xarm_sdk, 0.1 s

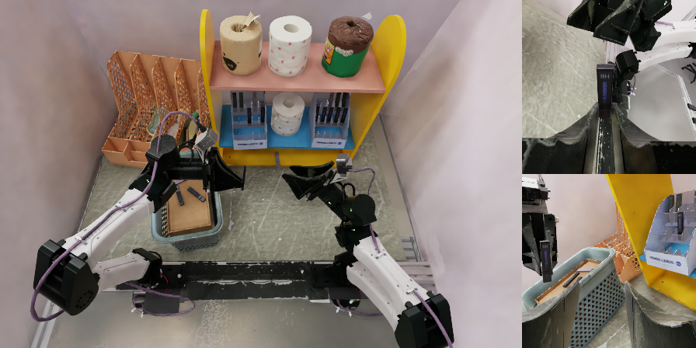R 222 -118 288, 61 72 32, 78 -49 -39, 46. L 188 25 296, 2 -100 -3, -87 -3 48, 13. Camera -178 -8 951, 51 -3 -86, -1 -100 3
right.set_servo_cartesian([222.1, -118.4, 287.5, -50.7, -59.8, -75.7])
right.set_gripper_position(435)
left.set_servo_cartesian([188.2, 24.9, 295.6, 94.0, -60.9, -2.5])
left.set_gripper_position(119)

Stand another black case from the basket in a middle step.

right.set_servo_cartesian([195.4, -98.0, 288.8, -54.7, -56.3, -63.4])
left.set_servo_cartesian([184.4, 15.3, 290.1, 87.5, -59.5, -2.6])
left.set_gripper_position(0)
